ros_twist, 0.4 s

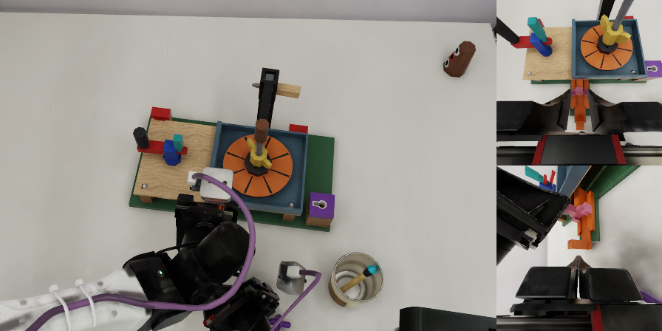R 178 50 43, 87 36 -35, -9 -56 -82, 0. L 278 47 85, 86 -10 -49, -12 -99 0, 36. Camera -12 22 863, 44 -4 -90, -1 -100 4

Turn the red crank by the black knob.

right_twist: {linear: {x: -0.036, y: -0.024, z: 0.064}, angular: {x: -0.11, y: -0.05, z: -0.02}}
right_gripper: {position: 0.000}
left_twist: {linear: {x: -0.061, y: 0.028, z: 0.036}, angular: {x: -0.01, y: 0.02, z: -0.03}}
left_gripper: {position: 0.045}
